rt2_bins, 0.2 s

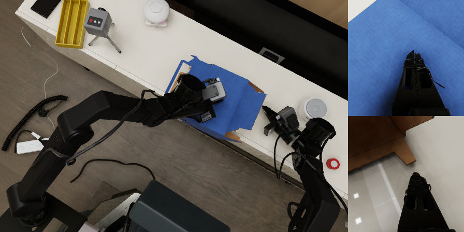R 587 -127 28, 41 83 -37, 90 -44 0, 0. L 510 14 111, 62 -57 -54, -67 -74 0, 0. Camera 277 43 869, 15 9 -98, 51 -86 0

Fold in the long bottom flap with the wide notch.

0 130 129 123 128 128 127 255 128 127 128 128 127 128 255
